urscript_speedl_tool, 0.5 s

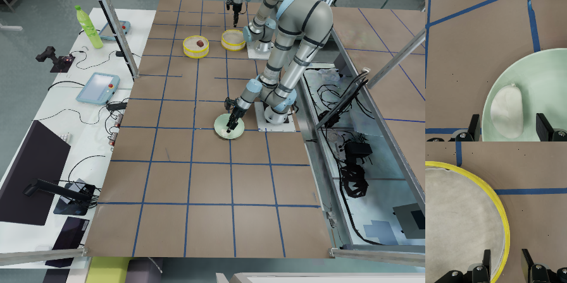R 230 900 1690, 0 100 0, 0 0 100, 36. L 131 946 617, -39 86 -33, 7 39 92, 63. Camera 1012, 3 88 48, 100 -4 0

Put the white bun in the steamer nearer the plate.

speedl(in_tool([0.000, 0.000, 0.000, 0.00, 0.00, 0.00]), a=5) # right
rq_move(151) # right
speedl(in_tool([0.000, 0.001, 0.021, 0.00, 0.00, 0.00]), a=5) # left
rq_move(156) # left
